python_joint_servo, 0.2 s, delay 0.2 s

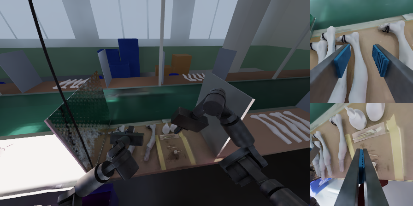R joints 163 -99 53 76 47 -111 -115, 447 -119 129, 24 32 -92, -9 -93 -35, 0. L joints -108 -107 155 -105 36 105 -49, 465 129 75, 74 2 -67, -1 -100 -5, 38. Torso joints 139. Base. Camera 54 -1 585, 82 1 -57, 1 -100 1
right.servo_j([2.853, -1.721, 0.924, 1.324, 0.815, -1.933, -2.001])
right.gripper.move(0.000)
left.servo_j([-1.887, -1.862, 2.710, -1.829, 0.621, 1.824, -0.857])
left.gripper.move(0.038)
torso.move(0.139)
base.move(0.000, 0.000, 0.000)

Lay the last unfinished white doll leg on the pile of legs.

right.servo_j([2.847, -1.737, 0.946, 1.320, 0.787, -1.947, -2.015])
left.servo_j([-1.891, -1.886, 2.724, -1.795, 0.596, 1.791, -0.851])
left.gripper.move(0.039)
